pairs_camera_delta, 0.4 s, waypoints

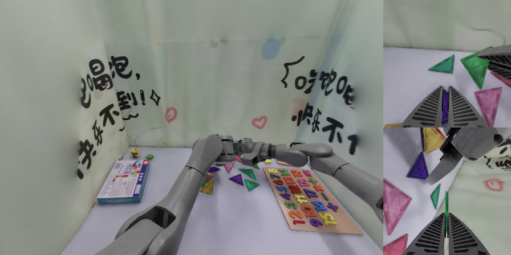R 171 106 827, -69 1 72, -35 -88 -31, 5. L 98 184 813, -2 35 94, 100 -2 2, 12. Base. Camera 584, 0 -87 -50

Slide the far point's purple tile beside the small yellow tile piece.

R: position x=+0 y=+0 z=+0 rotation rx=+0.3 ry=+0.2 rz=-0.1 grip=-5 | L: position x=+1 y=+3 z=-6 rotation rx=-0.2 ry=-0.1 rz=+0.2 grip=+1 | base forward=-1 left=+0 turn_left=+0.0
